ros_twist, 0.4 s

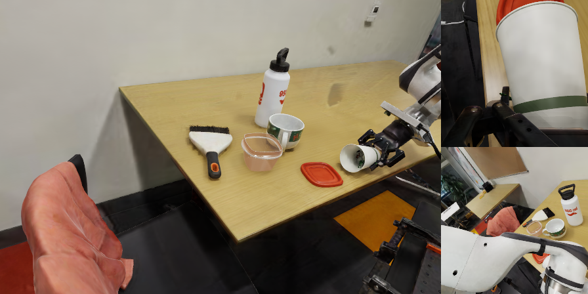R 369 -403 27, 34 65 -69, 89 -46 0, 71. Camera 261 540 534, 49 -68 -54, -75 -64 12

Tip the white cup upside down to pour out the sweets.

twist: {linear: {x: 0.001, y: 0.010, z: 0.047}, angular: {x: 0.01, y: 0.03, z: -0.13}}
gripper: {position: 0.031}
